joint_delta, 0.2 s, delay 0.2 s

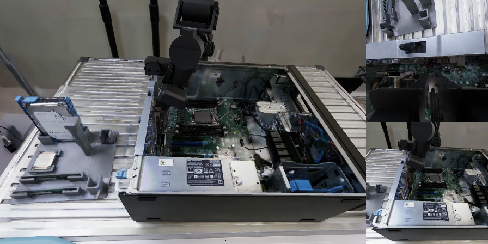R joints 22 103 80 -50 18 79, 384 101 126, 37 -19 -91, -82 -53 -22, 7. Camera 668 330 471, -57 -34 -75, -56 82 6

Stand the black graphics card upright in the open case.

R498504491512500494493
